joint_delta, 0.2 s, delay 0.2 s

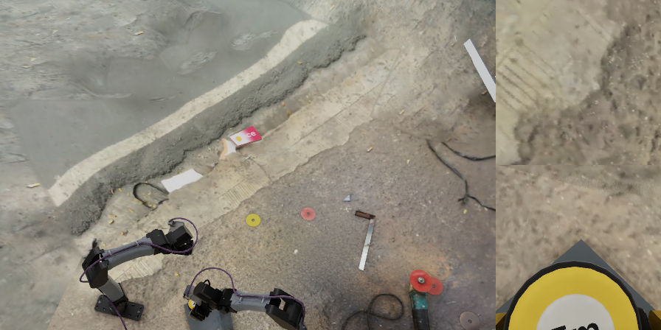R joints 82 106 70 -15 0 0, 62 73 84, 8 61 -79, 99 -13 0, 65. L joints -46 84 69 -56 -24 -47, 269 214 156, 51 6 -86, 9 -100 -1, 92. Camera -558 -292 1995, 57 14 -81, 24 -97 0

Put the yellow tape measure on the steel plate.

R503559455595501502459 L500500500500500500501
